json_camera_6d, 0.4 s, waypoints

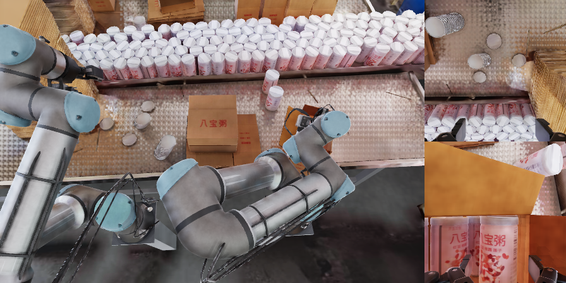R 410 -55 999, 21 -2 98, 26 -96 -7, 76. L -400 -197 788, -2 -3 100, -100 5 -2, 88. Camera 1020, -2 -47 -88
{"right": {"position": [0.410, -0.055, 0.999], "rotation": [-0.943, -0.272, 0.193, 0.262, -0.962, -0.073], "gripper": 0.076}, "left": {"position": [-0.400, -0.197, 0.788], "rotation": [0.049, 0.998, 0.033, -0.999, 0.049, -0.016], "gripper": 0.088}}

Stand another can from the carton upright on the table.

{"right": {"position": [0.408, -0.053, 1.006], "rotation": [-0.942, -0.274, 0.195, 0.260, -0.961, -0.095], "gripper": 0.076}, "left": {"position": [-0.400, -0.197, 0.788], "rotation": [0.049, 0.998, 0.033, -0.999, 0.049, -0.016], "gripper": 0.088}}
